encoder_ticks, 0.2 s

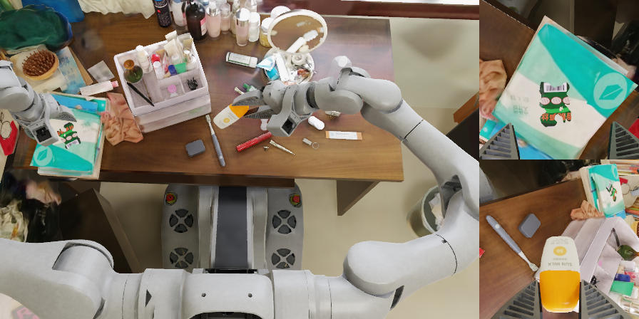R joints -26 -67 -68 -112 -10 25 45, 503 -25 230, 22 66 -71, 31 65 70, 41. L joints -50 74 157 -89 28 -42 -46, 468 498 158, 15 9 -98, -50 87 0, 101. Camera -13 -10 1306, 32 -1 -95, 1 -100 1
1752,1282,1279,772,1930,2334,2561,41,1481,2892,3831,1036,2362,1569,1525,101

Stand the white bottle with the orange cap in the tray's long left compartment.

1789,1371,1305,824,1816,2492,2567,36,1481,2892,3831,1036,2362,1569,1525,102
